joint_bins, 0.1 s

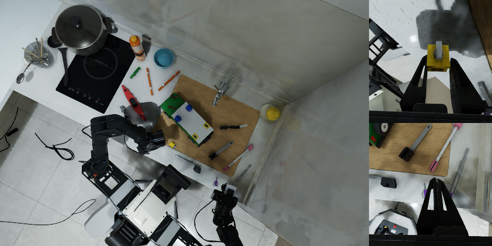R joints 51 59 -40 -1 -35 2, 296 -201 200, 67 24 -70, 34 -94 0, 0. L joints -40 85 -40 18 11 -105, 193 194 37, -5 -12 -99, 93 -36 -1, 24. Camera 237 8 1458, 12 10 -99, 65 -76 1

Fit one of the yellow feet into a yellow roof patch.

128 128 128 128 128 128 0 127 127 131 124 129 113 0
